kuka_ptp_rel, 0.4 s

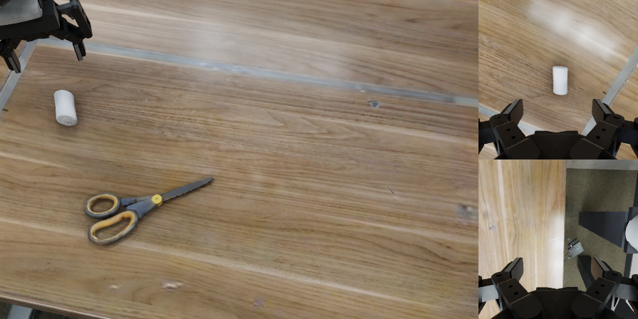R joints -1 -41 1 -155 -1 113 45, 325 -256 305, -2 -2 -100, -100 0 2, 85. L joints 12 28 0 -107 -1 135 122, 627 380 124, 1 -1 -100, -43 90 -2, 85. Camera 95 -11 794, 52 10 -85, 19 -98 0

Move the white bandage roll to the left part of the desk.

L: GRIP(84.7)
